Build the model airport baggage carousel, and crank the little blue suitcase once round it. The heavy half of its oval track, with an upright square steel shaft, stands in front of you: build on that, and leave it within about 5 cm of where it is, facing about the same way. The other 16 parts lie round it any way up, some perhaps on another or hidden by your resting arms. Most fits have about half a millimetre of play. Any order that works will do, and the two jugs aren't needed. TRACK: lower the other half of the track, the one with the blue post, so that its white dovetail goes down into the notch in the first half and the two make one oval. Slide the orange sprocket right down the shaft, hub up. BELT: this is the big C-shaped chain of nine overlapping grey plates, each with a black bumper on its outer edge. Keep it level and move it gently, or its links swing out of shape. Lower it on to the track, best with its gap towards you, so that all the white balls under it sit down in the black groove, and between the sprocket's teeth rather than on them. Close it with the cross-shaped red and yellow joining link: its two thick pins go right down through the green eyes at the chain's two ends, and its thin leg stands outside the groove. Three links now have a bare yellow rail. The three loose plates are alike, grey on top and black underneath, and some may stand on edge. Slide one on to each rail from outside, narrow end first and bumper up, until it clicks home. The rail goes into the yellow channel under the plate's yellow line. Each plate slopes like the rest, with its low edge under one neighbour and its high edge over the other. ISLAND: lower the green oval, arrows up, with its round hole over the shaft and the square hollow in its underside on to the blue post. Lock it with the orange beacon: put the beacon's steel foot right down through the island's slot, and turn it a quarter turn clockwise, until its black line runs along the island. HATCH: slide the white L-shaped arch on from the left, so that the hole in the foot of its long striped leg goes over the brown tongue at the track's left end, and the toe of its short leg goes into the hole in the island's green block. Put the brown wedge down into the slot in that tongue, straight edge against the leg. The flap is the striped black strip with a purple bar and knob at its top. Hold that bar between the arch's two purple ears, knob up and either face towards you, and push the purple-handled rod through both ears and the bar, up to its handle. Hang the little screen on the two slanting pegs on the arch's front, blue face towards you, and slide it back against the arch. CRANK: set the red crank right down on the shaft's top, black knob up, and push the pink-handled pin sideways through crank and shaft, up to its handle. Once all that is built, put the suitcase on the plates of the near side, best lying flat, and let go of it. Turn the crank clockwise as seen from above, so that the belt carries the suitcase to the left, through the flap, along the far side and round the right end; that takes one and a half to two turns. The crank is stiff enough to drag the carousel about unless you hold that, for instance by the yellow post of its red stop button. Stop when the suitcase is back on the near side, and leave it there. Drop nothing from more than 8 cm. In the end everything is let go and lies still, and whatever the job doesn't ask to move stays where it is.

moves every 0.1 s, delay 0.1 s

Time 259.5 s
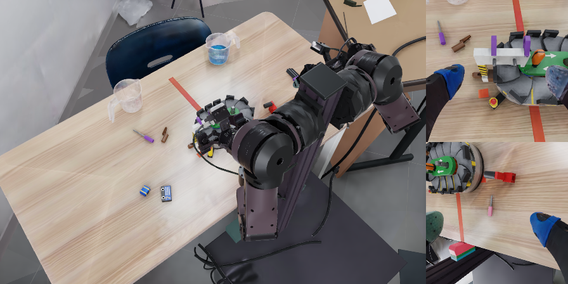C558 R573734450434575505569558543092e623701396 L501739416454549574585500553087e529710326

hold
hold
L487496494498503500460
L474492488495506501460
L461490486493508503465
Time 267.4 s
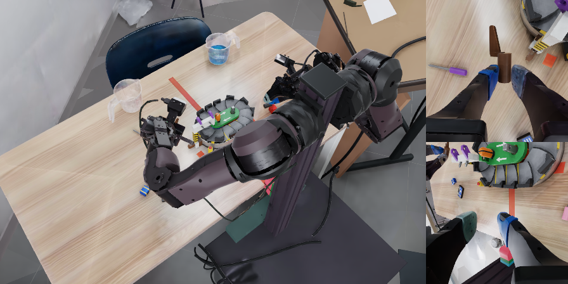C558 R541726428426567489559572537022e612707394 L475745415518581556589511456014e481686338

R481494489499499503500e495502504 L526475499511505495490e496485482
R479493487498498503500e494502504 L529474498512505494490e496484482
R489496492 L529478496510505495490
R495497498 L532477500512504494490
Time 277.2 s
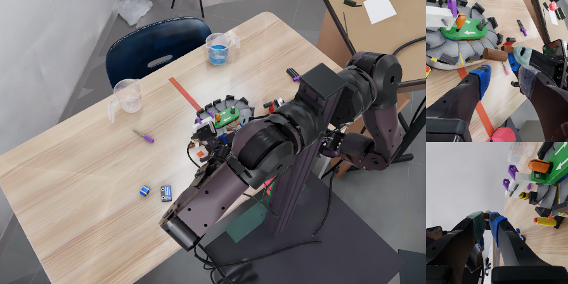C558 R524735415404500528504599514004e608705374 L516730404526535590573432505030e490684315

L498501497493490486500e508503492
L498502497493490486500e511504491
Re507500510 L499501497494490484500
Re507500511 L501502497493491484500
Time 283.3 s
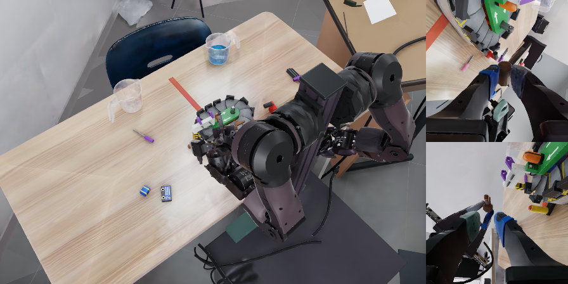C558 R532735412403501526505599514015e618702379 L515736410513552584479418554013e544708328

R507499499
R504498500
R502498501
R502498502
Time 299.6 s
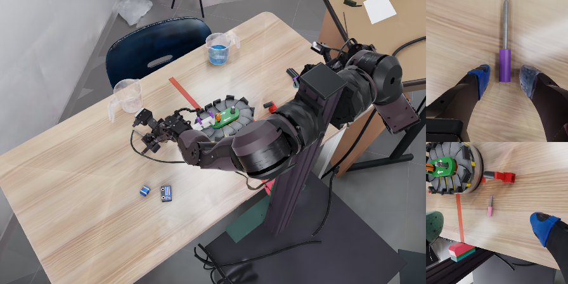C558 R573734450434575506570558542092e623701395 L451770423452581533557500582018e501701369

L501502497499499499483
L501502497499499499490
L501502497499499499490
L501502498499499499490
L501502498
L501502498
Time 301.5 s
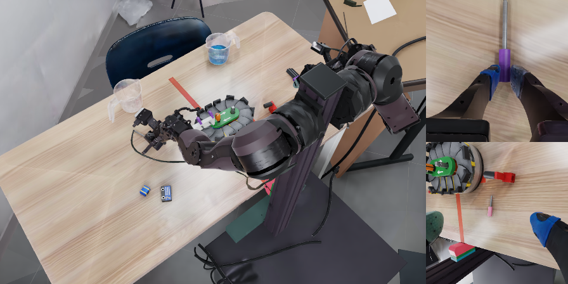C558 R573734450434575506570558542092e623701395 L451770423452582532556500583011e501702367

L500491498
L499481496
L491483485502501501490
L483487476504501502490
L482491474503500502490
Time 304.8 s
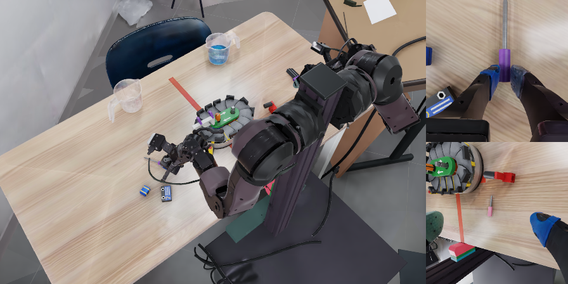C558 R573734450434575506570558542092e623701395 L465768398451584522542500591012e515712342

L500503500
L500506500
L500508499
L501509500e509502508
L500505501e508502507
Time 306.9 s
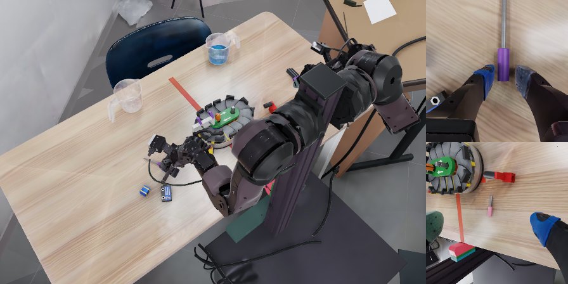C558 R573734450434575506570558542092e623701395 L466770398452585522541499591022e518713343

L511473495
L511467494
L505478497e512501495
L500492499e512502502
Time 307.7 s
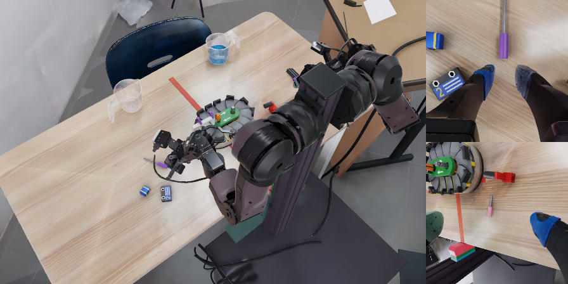C558 R573734450434575506570558542092e623701395 L470760396451584522542500591022e521713339

L499498501
hold
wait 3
L501497498500503505510
L502495496500506509510
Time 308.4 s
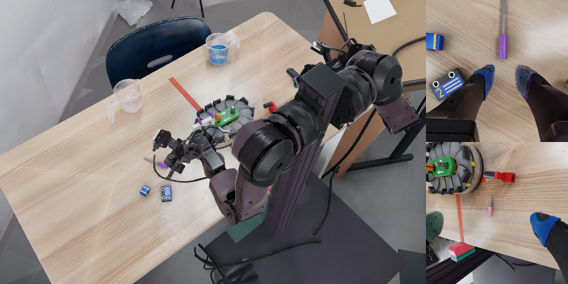C558 R573734450434575506570558542092e623701395 L469759396449582524543501590027e523713337

L506494493499510512506
L507494491498512514500e519497481
L506495490498512515500e520496482
L507497490499510514500
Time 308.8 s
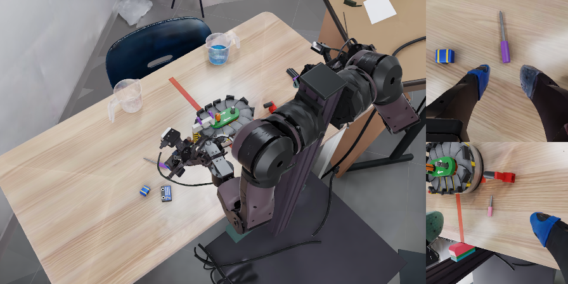C558 R573734450434575506570558542092e623701395 L471755394437571532556512582032e527712331

L506497492499511514500
L506497494498513515500
L504497494498513515500
L504499495498514514500
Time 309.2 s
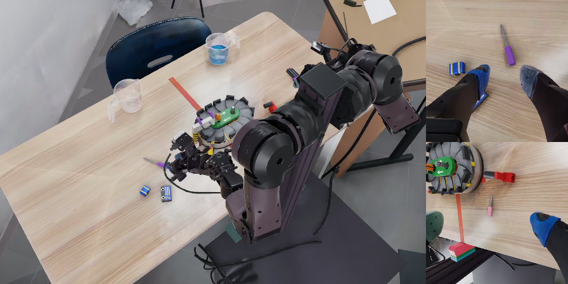C558 R573734450434575506570558542092e623701395 L472752393429555544564524573032e530709325

L503500494498514514500
L503500494498513514500e503494488
L503500494497514514500e502494490
L502500493498513514500
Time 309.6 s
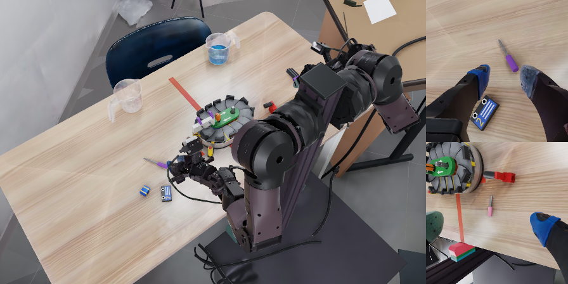C558 R573734450434575506570558542092e623701395 L474751392429541558571540559032e529707319

L501500494498513514500
L500500495497513514500
L500499496497514513500
L501499497497515513500
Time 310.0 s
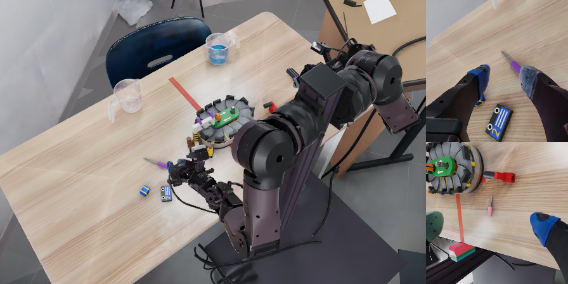C558 R573734450434575506570558542092e623701395 L474750390435528571571555544032e527705316

L501500497497515513500
L501500497497515513500
L500499498497514513500
L498499498497514512500
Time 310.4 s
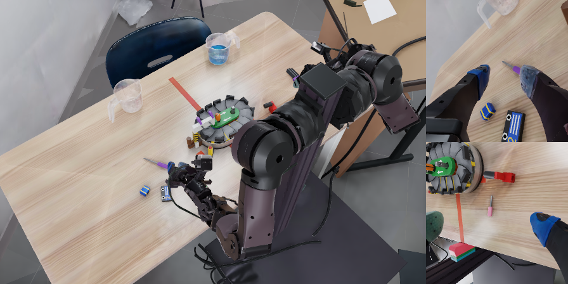C558 R573734450434575506570558542092e623701395 L475750389447520582568568527032e522703314

L498499499497513511500
L497499499497512511500
L498498500497512510500
L498499500496512510500
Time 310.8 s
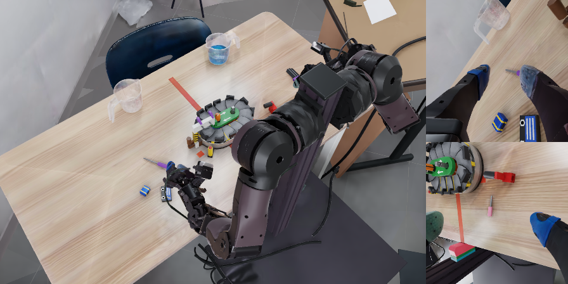C558 R573734450434575506570558542092e623701395 L475749388462516591560579511032e516702314

L498498500497512510500
L498498500497511509500
L497499500496511509500
L498499500496511509500
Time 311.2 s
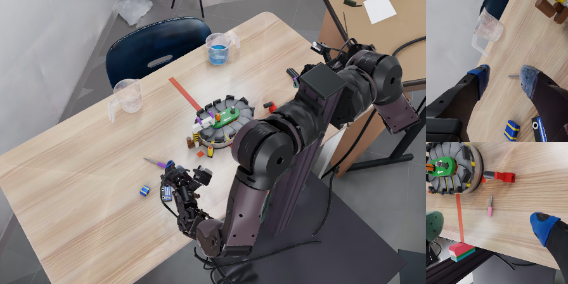C558 R573734450434575506570558542092e623701395 L475749388474517595552585499032e513701314

L497499500498507506500
L497499500499502503500
hold
hold
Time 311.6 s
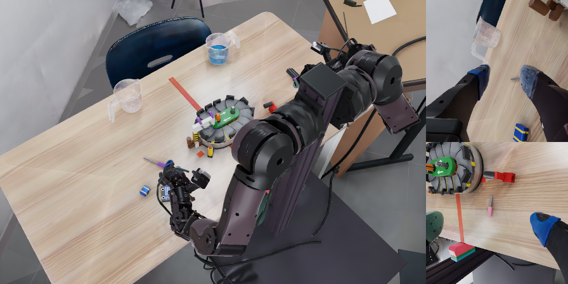C558 R573734450434575506570558542092e623701395 L474749388478518596548587495032e510700315

hold
hold
L500500500498505504500
L500500500496510507500
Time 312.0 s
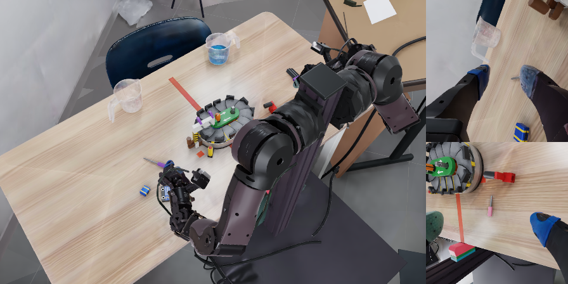C558 R573734450434575506570558542092e623701395 L475749388481518596546588492032e509700315

L497499500495512509500
L496499501494513509500
L497499501493514509500
L497500501492514510500
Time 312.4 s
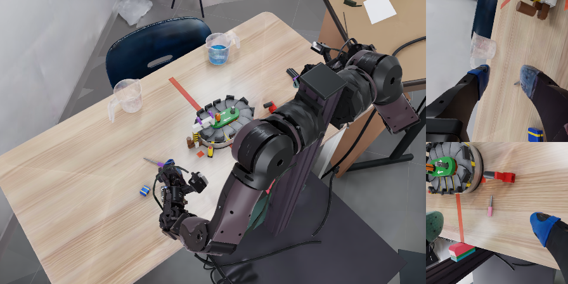C558 R573734450434575506570558542092e623701395 L474749389497525597532592477032e504698316

L496501501491514510500
L496501502491515509500
L495500502490514509500
L495500502490514510500
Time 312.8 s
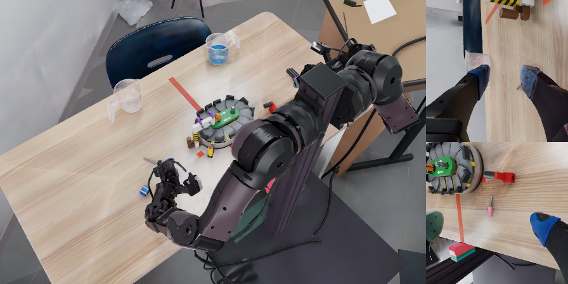C558 R573734450434575506570558542092e623701395 L474750389512539591514590460032e498695317

L496499503489514510500
L495499504488513509500
L495499505488512509500
L494500505487512508500
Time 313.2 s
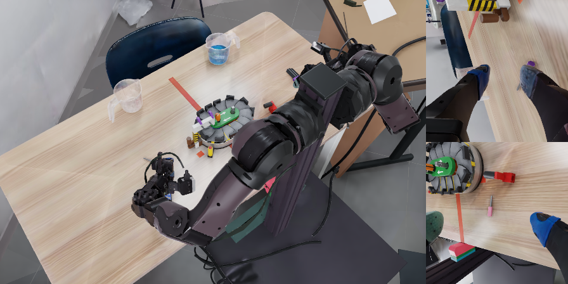C558 R573734450434575506570558542092e623701395 L472751389523557579493582443032e492691320

L495500506487511508500
L493499506487511509500
L494499506486510508500
L493500507485508508500
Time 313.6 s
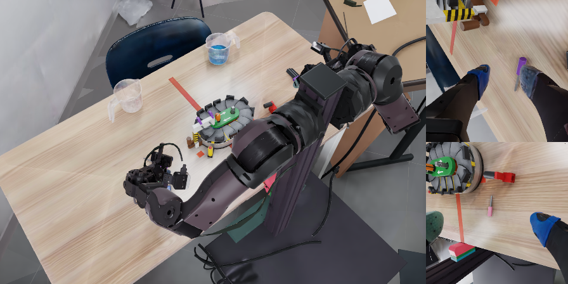C558 R573734450434575506570558542092e623701395 L471753390527575560476566429032e488689324

L494500509485507508500
L494500510485507508500
L496501512485506507500
L495501512484505507500
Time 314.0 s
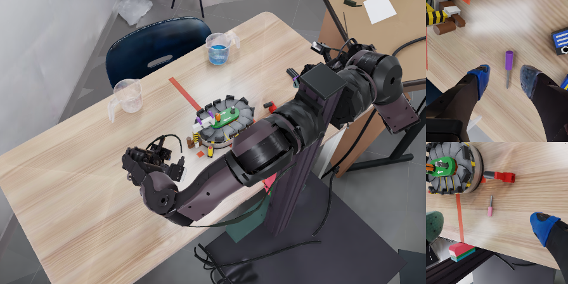C558 R573734450434575506570558542092e623701395 L468754391522590537463542418032e484688331

L494502513484504506500e488494532
L493503514483502507500e488492536
L491503514485501507500
L493502515490500505500
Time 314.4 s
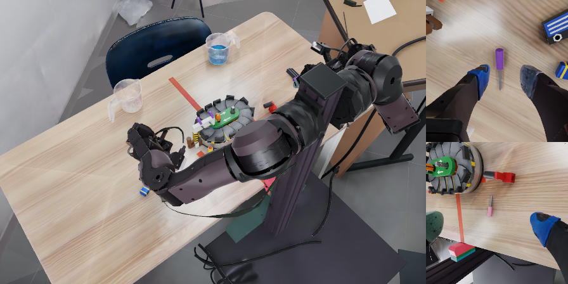C558 R573734450434575506570558542092e623701395 L466756394514598512457517411032e481687342

L495503511492499503500
L497503508493500502500
L497503508494500503500e498492521
L496503508494499503500e499492521
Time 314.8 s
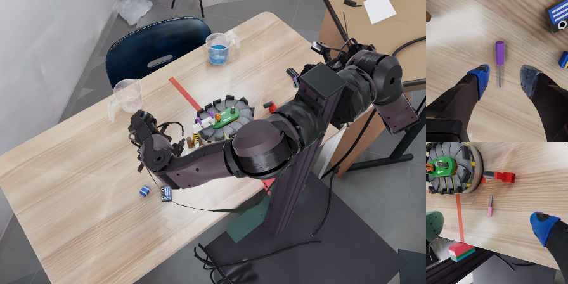C558 R573734450434575506570558542092e623701395 L464758397511599502457506410032e480686352

L495502507494499503500
L496501507495499502500
L500500505
L501499504
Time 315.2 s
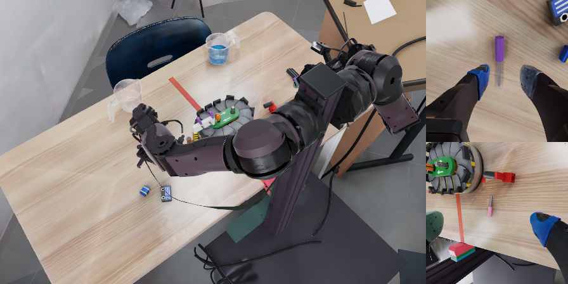C558 R573734450434575506570558542092e623701395 L462759399508600495458499409032e481685358

L500499502
L500500501
hold
hold
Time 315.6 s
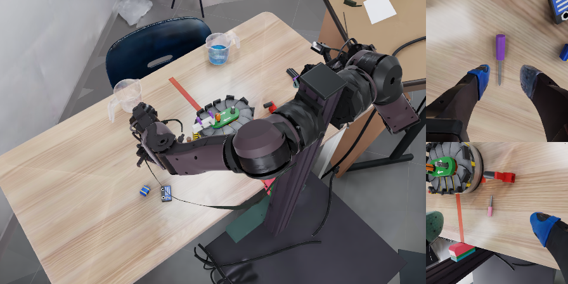C558 R573734450434575506570558542092e623701395 L462759399508600495459499409032e481685359

hold
hold
hold
L502508501501500501500
L503516501501500502500
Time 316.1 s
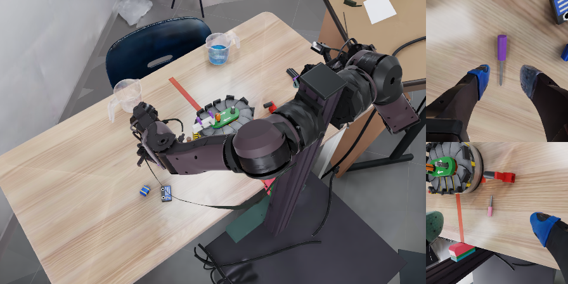C558 R573734450434575506570558542092e623701395 L462761400506600495458498409032e482686360

L505513500
L505512500
L502512501
L503513501501499501500
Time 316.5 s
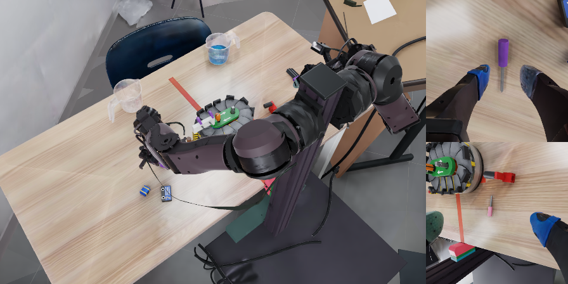C558 R573734450434575506570558542092e623701395 L463765399505600495458498409032e483688361

L503509501
L504507500
L502507500
L502509500
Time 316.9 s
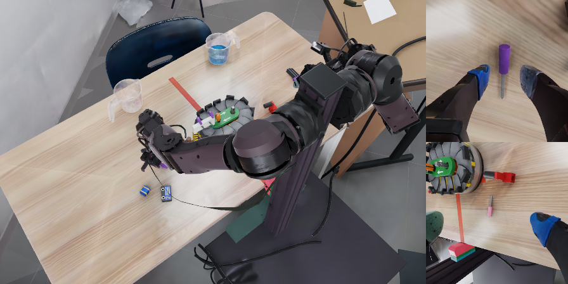C558 R573734450434575506570558542092e623701395 L463768399504600496459498409032e485689362

L502506500
L502506500
L502507501
L502506501
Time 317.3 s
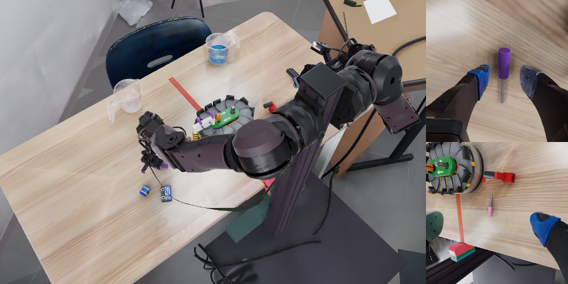C558 R573734450434575506570558542092e623701395 L463770399504600496459498409032e486690364

L503503501500500499468
L502502501500500499468
L501502499500500500483
L500502498500500500490
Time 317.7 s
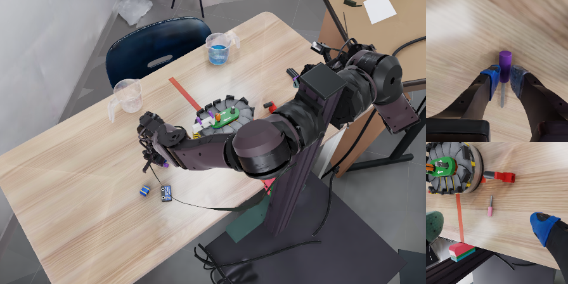C558 R573734450434575506570558542092e623701395 L464770400505600496459499409011e487690365

L500502497500500500490
L501502498500500500490
L501502498
L501502498
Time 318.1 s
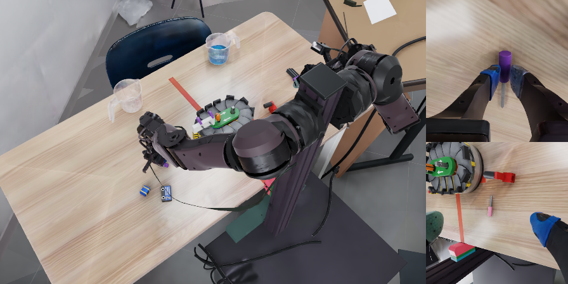C558 R573734450434575506570558542092e623701395 L464770400505600497459499409011e487690365

L501502498
L501502498
L501502498
L501502498
L501502498
L501502498
L501502498
L501502498
L501502498
L501502498
L501502498
R503508513503501496461 L502491498
R505516526506501491461 L502480499
R503512521504500493475 L499482500
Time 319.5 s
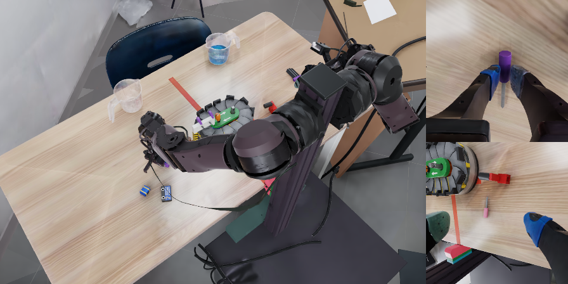C558 R574738454439579509574552543059e622701397 L465768400506600495459498409011e485690361

R501510522505500493494 L502485502506500500490
R504515528506501490500 L511485502510499500490
R504518532507501489500 L515484501512499499490
R501509522505501494500 L509491498507499499490e493493481
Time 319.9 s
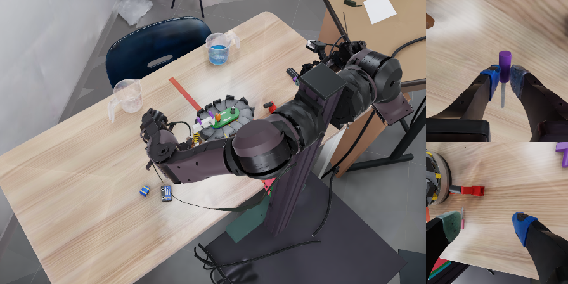C558 R576744463450585516580538546054e620701404 L469762401505600507459509409011e481688352

R501509521504501494500 L510493498507498499490e495494482
R504515528506501491500 L513491501510498499490
R505518533507501489500 L518489502513497498490
R501509522504500494500 L512495498507497499490
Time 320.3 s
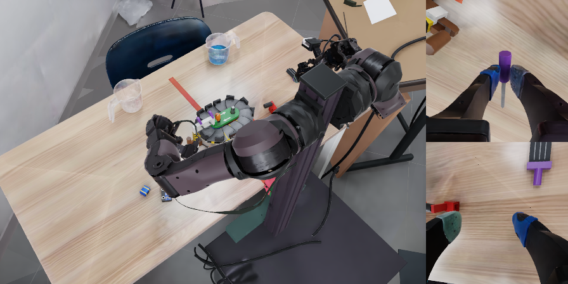C558 R578750473461589523585525547054e616702410 L474759402506597522462522410011e481687344

R501508522504501494500 L513496497506496498490
R504514529506501491500 L517493501510494498490
R504517532507501490500 L522492501511494496490
R503515533507501490500 L528494499511491495490
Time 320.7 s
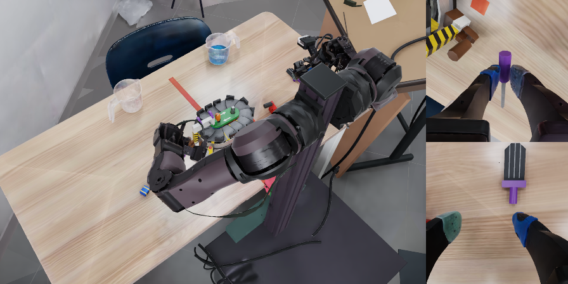C558 R579756482473591530588511547054e611701416 L480757402506594534469534411011e483689335

R502515532507501490500 L531493500513488495490
R499507520504501495500 L538495499511486493490
R496501507 L539497499509484492490e512507484
R498499502 L539498500505483492490e512509491
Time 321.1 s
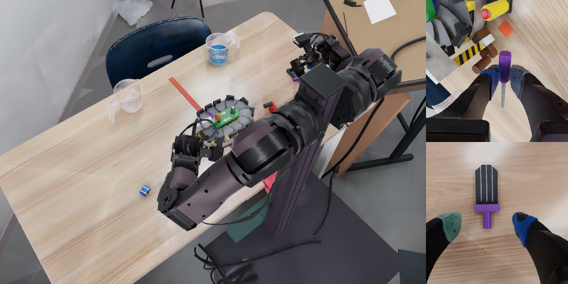C558 R580759491481591536589500546054e606700422 L492754403502586550491550414011e488693328

L540498500502484491490
L542499502500484490490
L541500503498483490490
L541502504495484490490e522523512
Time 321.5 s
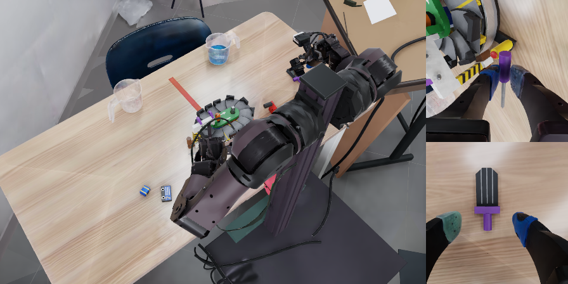C558 R580759491481591536589500546054e606700422 L508755402497588547522547414011e497700328

L540502505492486490490e521521518
L539502506490489492490
L539502508489489492490
L539505507486491491490
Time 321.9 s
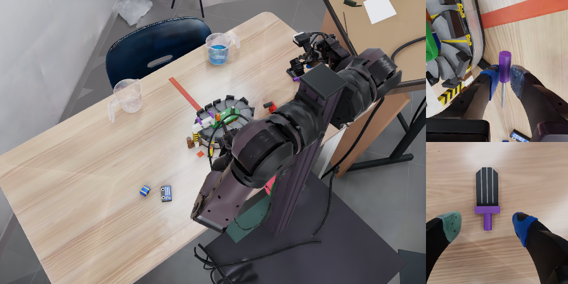C558 R580760491481591536589500546054e606700422 L520757403498594534540532414011e505707334

L535507506485494492490
L521502508492497495490
L517503507493499496490e499501523
L516507504491499497490e497499526
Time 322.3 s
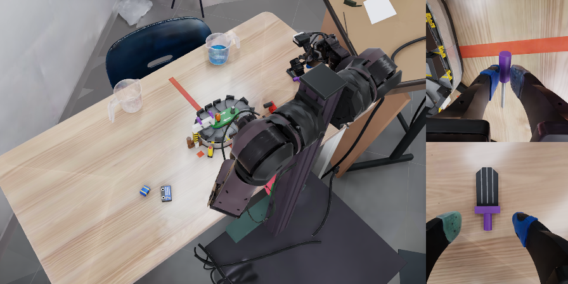C558 R580760491481591536589500546054e606700422 L531760403505599516548512413011e512711344

L515507506491500498490
L511503507495500498490
L507504506498500499490
L503506504498500499490e488495513
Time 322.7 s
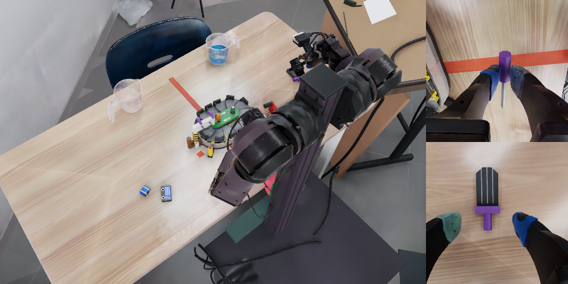C558 R580760491481591536589500546054e606700422 L535763404507600506548502412011e512711351

L503507503e484493514
L498505505500501501490
L496506502
L500506502499500500490
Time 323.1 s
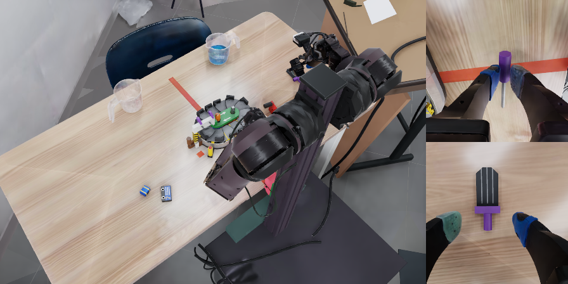C558 R580760491481591536589500546054e606700422 L537766405508600504548499412011e509710354

L502506502e492495512
L502502504e491495511
L497499505
L496499504
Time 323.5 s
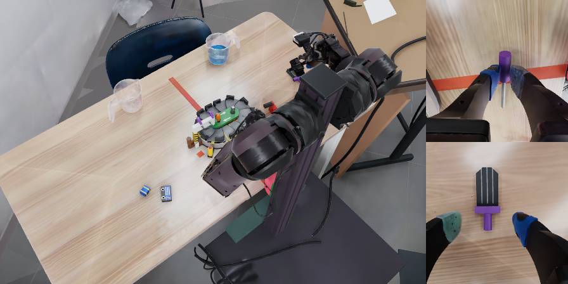C558 R580760491481591536589500546054e606700422 L538767405509600503547498412011e508709356

L498499503
L498499502
L498499502
L499499502
hold
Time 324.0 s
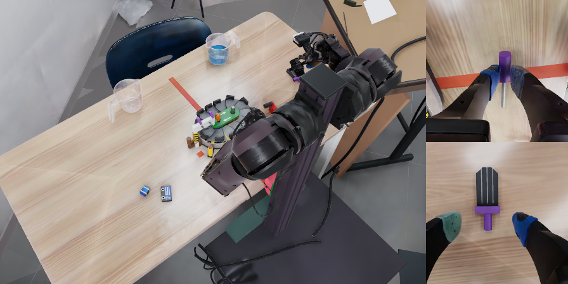C558 R580760491481591536589500546054e606700422 L538767405509600503548499412011e508709357

hold
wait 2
L500503500
L500506500
L499508500499500500490
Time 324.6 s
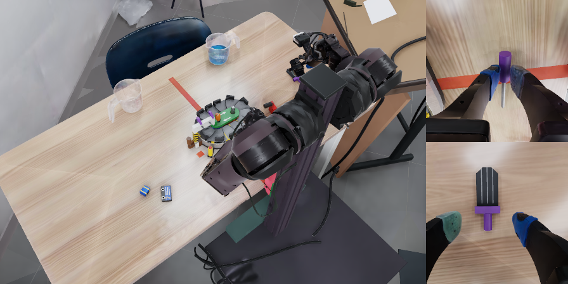C558 R580760491481591536589500546054e606700422 L537768406509600504548499412011e508709357

L500508500
L501504500
L502501500
L502501500
